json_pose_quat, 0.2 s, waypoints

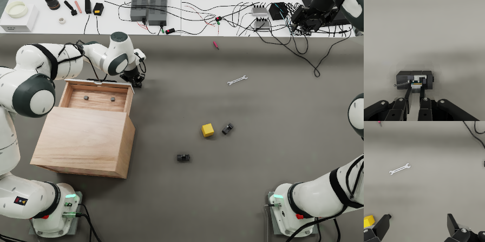R 611 -509 429, -3 3 -100, 4 -100 -3, 89. L 607 233 43, -1 0 -100, -10 -100 0, 16. Camera -54 -17 1074, 39 -1 -92, 0 -100 1
{"right": {"position": [0.611, -0.509, 0.429], "rotation": [0.016, -1.000, -0.022, 0.015], "gripper": 0.089}, "left": {"position": [0.607, 0.233, 0.043], "rotation": [0.000, -0.999, 0.049, 0.005], "gripper": 0.016}}

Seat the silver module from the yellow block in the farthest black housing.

{"left": {"position": [0.610, 0.232, 0.041], "rotation": [0.001, -0.999, 0.052, 0.000], "gripper": 0.000}}
